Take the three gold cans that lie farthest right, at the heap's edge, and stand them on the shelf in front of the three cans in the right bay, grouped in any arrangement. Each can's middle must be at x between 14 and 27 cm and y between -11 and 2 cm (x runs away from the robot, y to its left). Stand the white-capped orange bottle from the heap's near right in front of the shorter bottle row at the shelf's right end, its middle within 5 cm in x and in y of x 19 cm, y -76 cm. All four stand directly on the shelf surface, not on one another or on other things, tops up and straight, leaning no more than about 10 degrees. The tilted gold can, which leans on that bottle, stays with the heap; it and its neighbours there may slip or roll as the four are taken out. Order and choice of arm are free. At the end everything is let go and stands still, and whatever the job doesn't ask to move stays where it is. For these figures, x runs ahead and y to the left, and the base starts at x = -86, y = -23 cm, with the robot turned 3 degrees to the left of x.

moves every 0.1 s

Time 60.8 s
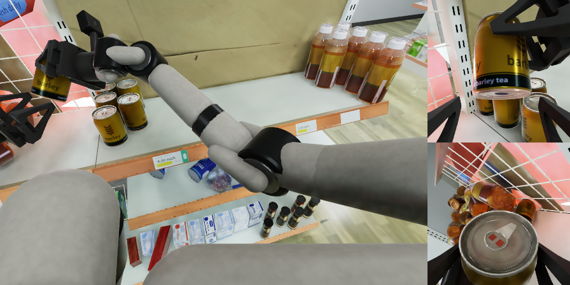C545 R410553363405517528531571563066e522561302 L406563350546494588589503454078e451602259

R524509497508502493490 L483506476493500503500e479496473
R529508495509502492490 L476508470491498504500
R532509495511503491490 L476509473489499506500
R535506492512503491490 L475509476486499508500
R525505494509502494490 L481507484489499506500e475486474
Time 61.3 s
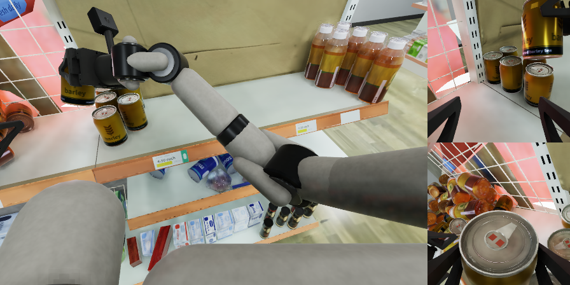C545 R425554360410524537544552574066e533571301 L394565337544514589589504455078e439597247

R526508495509502493490 L481508484489499506505e475483471
R531508492511502490490 L476511479486498507505
R524504491507501494490e502523486 L479507482489498506500
R521506492508501495490 L481509484488499506500
R524506489511501493490 L476512481486498507500e481478477
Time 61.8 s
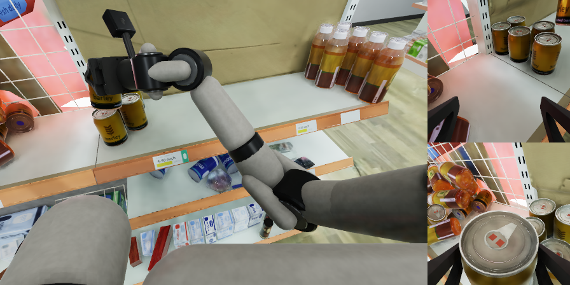C545 R439555359416528547554531578066e537581296 L384569328539535585590505457082e429589237

R521506489510500493490 L475510481488497506500e482478476
R515520493508500493490e516515492 L477512484489499506500
R513531496509500493490e518517489 L475514483488499507500
R508535493507499494490 L474512482488499507500
R502537496505499495490 L474513482489499507500e488480488
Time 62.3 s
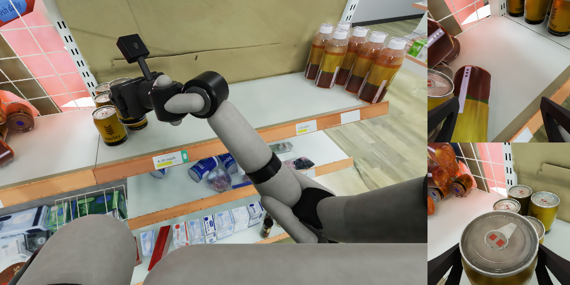C545 R448566358422531555560511579066e545588292 L371574319530555578591507459082e422580230

R497534498505498498490 L472514482489498507500e488480489
R495538499504497498490e508513487 L472516482488498507500
R496538500502498497490e502514485 L472515482488499507500
R495533498 L472514482487499507500
R492523496500496501490 L471514481488498507500
